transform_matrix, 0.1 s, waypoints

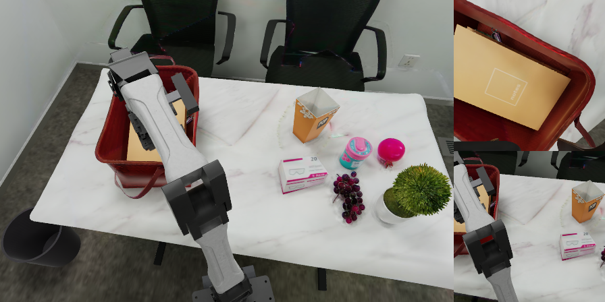R 385 144 230, 27 -8 -96, -94 -26 -24, 74. Camera -70 31 821, 52 -11 -84, -21 -98 0
matrix: 0.233 -0.935 0.267 0.385 -0.962 -0.261 -0.077 0.144 0.142 -0.239 -0.961 0.230; gripper: 0.074

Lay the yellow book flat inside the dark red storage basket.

done
